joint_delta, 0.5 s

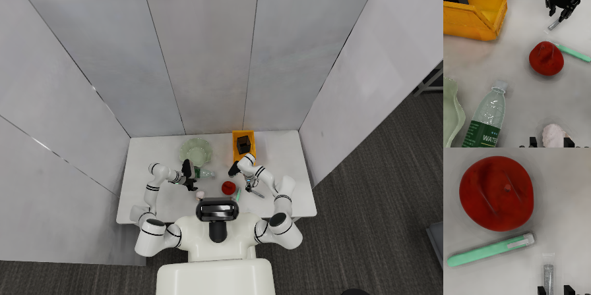R joints 50 107 -117 -67 -135 -98 168, 307 -199 52, -10 -15 -98, 83 -56 0, 26. L joints -27 -108 86 96 127 103 -127, 315 133 133, 7 -41 -91, -99 -17 0, 37. Camera -120 -20 1400, 47 -1 -88, -4 -100 -1

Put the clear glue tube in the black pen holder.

R497530483564480563478501 L500500500500500500500499
